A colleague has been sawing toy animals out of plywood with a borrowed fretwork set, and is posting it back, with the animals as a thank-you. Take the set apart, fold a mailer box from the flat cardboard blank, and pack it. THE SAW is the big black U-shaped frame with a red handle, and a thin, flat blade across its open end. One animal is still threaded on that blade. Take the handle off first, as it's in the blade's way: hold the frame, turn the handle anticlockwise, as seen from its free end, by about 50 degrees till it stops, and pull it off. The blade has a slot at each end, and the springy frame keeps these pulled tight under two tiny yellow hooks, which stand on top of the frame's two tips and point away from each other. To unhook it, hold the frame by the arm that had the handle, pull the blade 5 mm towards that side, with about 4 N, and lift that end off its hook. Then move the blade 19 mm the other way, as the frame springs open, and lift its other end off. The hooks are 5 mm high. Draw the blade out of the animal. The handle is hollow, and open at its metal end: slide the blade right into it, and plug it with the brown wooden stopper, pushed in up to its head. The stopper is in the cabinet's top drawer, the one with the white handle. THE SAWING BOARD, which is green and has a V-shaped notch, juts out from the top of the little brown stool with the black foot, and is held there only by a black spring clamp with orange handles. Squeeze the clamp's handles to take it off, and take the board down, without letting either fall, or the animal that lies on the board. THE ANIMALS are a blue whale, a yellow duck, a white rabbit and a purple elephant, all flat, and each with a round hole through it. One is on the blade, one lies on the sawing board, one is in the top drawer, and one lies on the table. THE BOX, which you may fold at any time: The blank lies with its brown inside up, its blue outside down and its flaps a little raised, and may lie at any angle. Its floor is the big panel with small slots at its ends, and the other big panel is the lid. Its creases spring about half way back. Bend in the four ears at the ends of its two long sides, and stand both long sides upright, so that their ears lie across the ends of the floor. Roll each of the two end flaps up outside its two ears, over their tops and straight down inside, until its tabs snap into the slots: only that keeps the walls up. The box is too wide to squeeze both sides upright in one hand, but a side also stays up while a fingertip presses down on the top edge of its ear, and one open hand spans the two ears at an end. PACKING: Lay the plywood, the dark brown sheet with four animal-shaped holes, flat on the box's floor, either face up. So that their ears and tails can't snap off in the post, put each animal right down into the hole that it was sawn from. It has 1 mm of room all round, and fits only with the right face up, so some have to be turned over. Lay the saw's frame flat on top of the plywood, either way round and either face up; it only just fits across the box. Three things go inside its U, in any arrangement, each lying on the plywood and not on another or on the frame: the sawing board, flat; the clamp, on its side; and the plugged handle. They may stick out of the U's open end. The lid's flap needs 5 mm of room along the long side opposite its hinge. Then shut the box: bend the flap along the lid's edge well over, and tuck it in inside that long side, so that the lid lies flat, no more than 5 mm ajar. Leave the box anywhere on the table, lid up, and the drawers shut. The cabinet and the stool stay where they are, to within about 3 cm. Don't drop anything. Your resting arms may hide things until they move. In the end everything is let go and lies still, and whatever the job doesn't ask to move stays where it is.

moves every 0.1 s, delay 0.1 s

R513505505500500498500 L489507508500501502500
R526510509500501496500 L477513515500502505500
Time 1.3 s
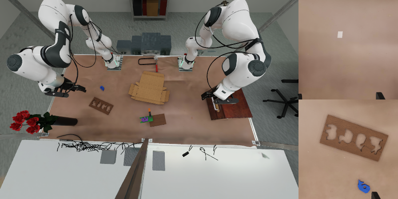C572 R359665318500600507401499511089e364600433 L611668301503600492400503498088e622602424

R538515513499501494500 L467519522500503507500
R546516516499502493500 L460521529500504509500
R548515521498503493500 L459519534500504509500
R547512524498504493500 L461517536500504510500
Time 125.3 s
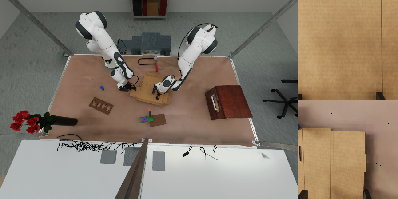C572 R447763363539592490411540523071e394611425 L521770349480598507523498597088e596625402

R512483499 L500509503
R511485499 L500509503
R510488499 L500509503
R510490498 L500509503
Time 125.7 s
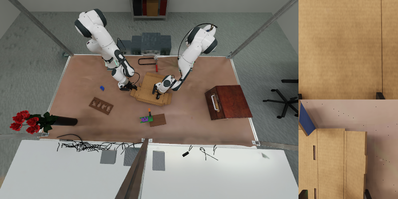C572 R451758362539591490412541523071e394609427 L521770349480598507523498597088e596625402

R511491497 L500509503
R514490496 L500509503
R517490494 L500509503
R518489493 L500509503
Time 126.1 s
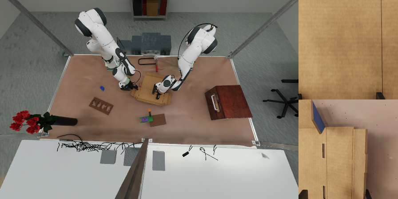C572 R455756362539592490412540523071e394609429 L521770349480598507523498597088e596625402

R519488493 L500509503
R519487492 L500509503
R519486492 L500509503
R514489494 L500509503
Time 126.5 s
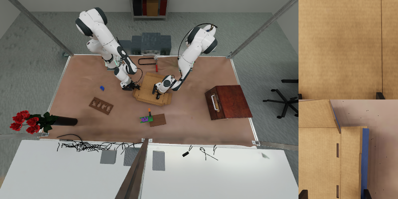C572 R460753361539592490411540523071e395608430 L521770349480598507523498597088e596625402

R508493495 L500509503
R493492499501500502500 L500509503
R481490502501500504500 L500509503
R473484505502500507500 L500509503
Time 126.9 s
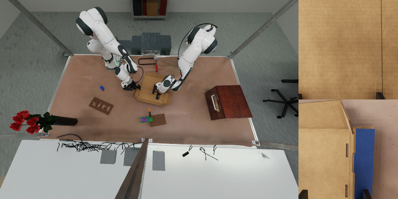C572 R461751360538592490411539523071e395608431 L521770349480598507523498597088e596625402

R468478509502500509500 L500509503
R473469511503500512500 L500509503
R481461512504501514500 L500509503
R503456511504501514500 L500509503
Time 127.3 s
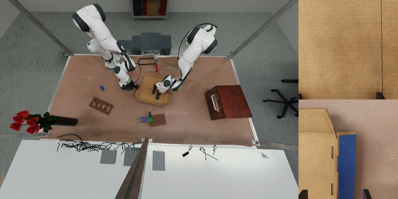C572 R453745361525597494406526524071e391604436 L521770349480598507523498597088e596625402

R522453509504501513500 L500509503
R524466504502500508500 L500509503
R518481498501500504500 L500509503
R507495494 L500509503
